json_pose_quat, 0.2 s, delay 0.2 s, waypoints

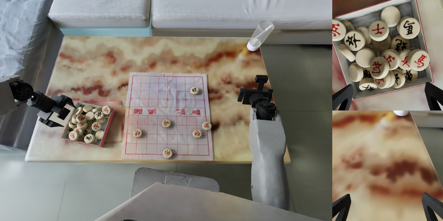R 599 -289 123, 80 -9 -59, 0 -99 15, 89. L 336 529 142, -6 -28 -96, -95 30 -3, 89. Base. Head 8 68. Camera 154 66 822, 37 5 -93, 15 -99 0
{"right": {"position": [0.599, -0.289, 0.123], "rotation": [0.068, 0.892, 0.033, 0.446], "gripper": 0.089}, "left": {"position": [0.336, 0.529, 0.142], "rotation": [0.109, 0.583, -0.800, 0.098], "gripper": 0.089}, "base": [0.000, 0.000, 0.000], "head": [0.139, 1.192]}

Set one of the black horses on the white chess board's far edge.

{"left": {"position": [0.327, 0.519, 0.137], "rotation": [0.103, 0.525, -0.841, 0.085]}}
